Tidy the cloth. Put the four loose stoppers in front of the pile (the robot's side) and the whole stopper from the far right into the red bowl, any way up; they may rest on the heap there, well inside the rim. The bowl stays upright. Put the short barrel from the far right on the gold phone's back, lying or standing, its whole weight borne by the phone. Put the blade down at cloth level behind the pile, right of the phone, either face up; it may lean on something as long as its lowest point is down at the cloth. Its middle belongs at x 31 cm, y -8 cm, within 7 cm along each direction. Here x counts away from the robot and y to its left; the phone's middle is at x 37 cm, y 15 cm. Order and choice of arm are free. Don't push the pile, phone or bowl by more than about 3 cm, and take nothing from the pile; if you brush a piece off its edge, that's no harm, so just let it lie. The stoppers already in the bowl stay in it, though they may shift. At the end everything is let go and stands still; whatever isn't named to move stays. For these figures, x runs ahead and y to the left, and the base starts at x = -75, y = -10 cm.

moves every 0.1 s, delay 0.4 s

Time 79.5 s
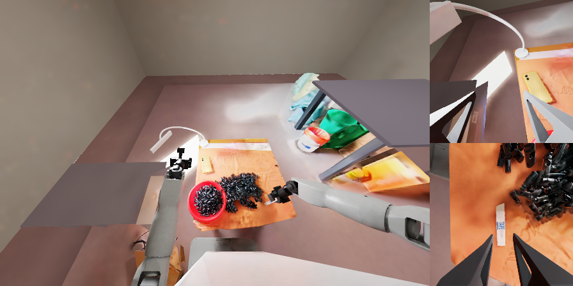C550 R603725308476597490469502595035e658599245 L445679364490558581599515501089e455653211 E500551

R499501498
hold
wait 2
R498507498500498500500
R496514496500497500500
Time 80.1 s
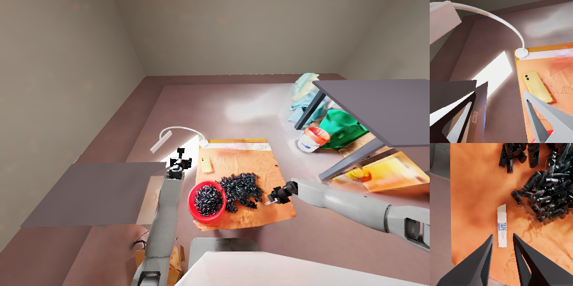C550 R603726307476597490468502595035e658599245 L445679364490558581599515501089e455653211 E500551

R494517496
R494515496499498501500
R496511498
R499507500
R499505501
R499504500
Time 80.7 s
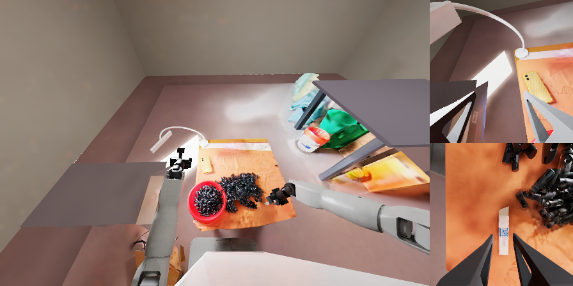C550 R602731305477597489466503594035e656602246 L445679364490558581599515501089e455653211 E500551

R499503500500500500465
R499503500501500500464
R498503505503501500478
R497503506503501500483
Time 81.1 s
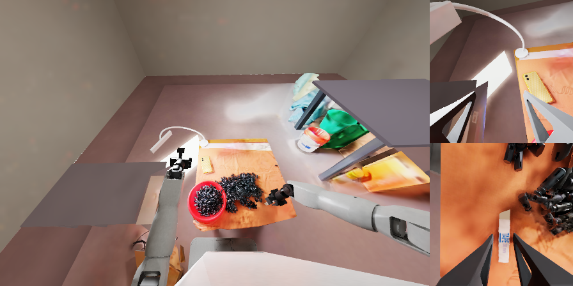C550 R601733305476596488465503594036e654603246 L445679364490558581599515501089e455653211 E500551

R498503506503501500483
R498503506503501500483
R499494506503501500490
R500484507503501500490
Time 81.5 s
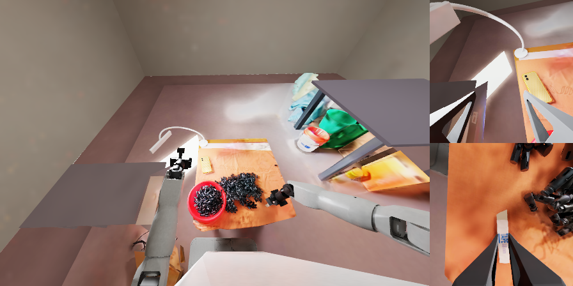C550 R602733304476596485464505593017e654603246 L445679364490558581599515501089e455653211 E500551

R503473507
R506466504e515483489
R508475508e510489491
R506490505
R503500497
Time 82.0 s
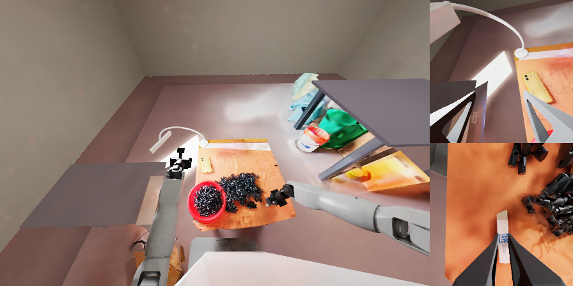C550 R600731303476596487464504593017e655602245 L445679364490558581599515501089e455653211 E500551

R500502495
hold
hold
hold
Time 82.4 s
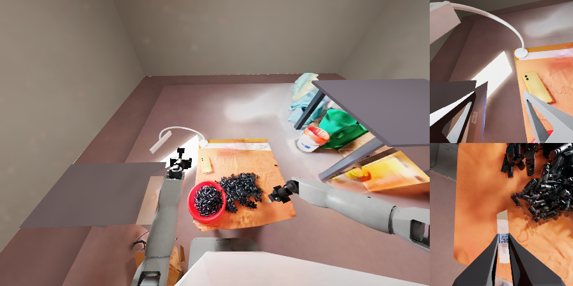C550 R602723307476597489465502594017e659598243 L445679364490558581599515501089e455653211 E500551

R495487507500504500490
R489475512500508500490
R482471518501509501490
R482472524501509500490
R480479527501509500490
